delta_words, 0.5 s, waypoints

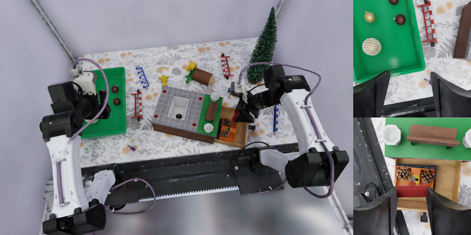R 224 694 366, -70 71 8, 19 8 98, 42. L -302 631 369, 6 66 75, 100 -1 -7, 63. Camera 881, -2 89 46, 100 2 0

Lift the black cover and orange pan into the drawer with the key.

R right 9 up 7 away 1 cw 1 close 42 L right 0 tipaway 0 open 1
